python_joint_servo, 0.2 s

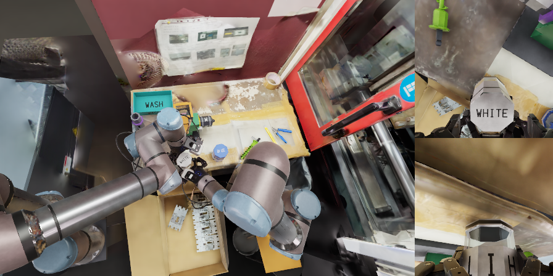R joints 142 -50 143 -234 -108 14, 275 -9 28, 70 41 -58, -50 86 0, 67. L joints 23 -78 110 -124 -102 84, 283 -4 114, -18 -10 -98, 50 -87 0, 86. Camera 63 10 982, 32 -15 -94, -17 -98 10
right.servo_j([2.482, -0.876, 2.492, -4.089, -1.877, 0.247])
right.gripper.move(0.067)
left.servo_j([0.409, -1.353, 1.921, -2.167, -1.772, 1.465])
left.gripper.move(0.086)

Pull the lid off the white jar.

right.servo_j([2.481, -0.877, 2.494, -4.082, -1.874, 0.246])
right.gripper.move(0.027)
left.servo_j([0.409, -1.348, 1.921, -2.172, -1.772, 1.463])
left.gripper.move(0.085)
